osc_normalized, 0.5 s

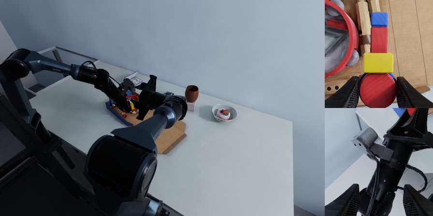R 269 -81 269, 27 90 -34, -70 -6 -71, 45. L 326 48 101, 39 -8 -92, -37 -93 -8, 39. Camera -109 -429 657, 63 39 -67, 52 -85 0

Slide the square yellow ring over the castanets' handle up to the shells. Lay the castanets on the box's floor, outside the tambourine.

[0.000, 0.000, 0.000, 0.000, 0.000, 0.000, 0.07, 0.008, -0.012, -0.069, 0.000, 0.045, 0.104, 0.48]
